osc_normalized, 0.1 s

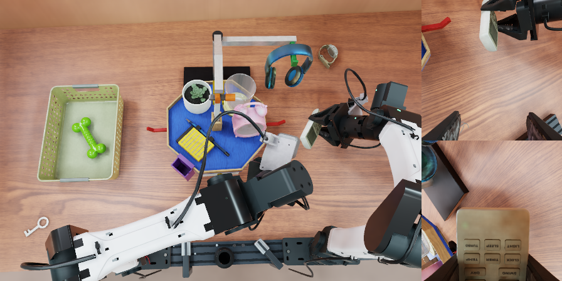R 328 -253 126, 38 57 -73, -58 -47 -66, 43. L 175 -128 254, 46 -54 -71, -41 -83 38, 50. Camera 33 31 895, 32 0 -95, -2 -100 -1

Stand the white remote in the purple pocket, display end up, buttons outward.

[-0.034, 0.021, 0.029, 0.029, -0.018, -0.011, 1.00, 0.000, 0.000, 0.000, 0.000, 0.000, 0.000, -0.06]
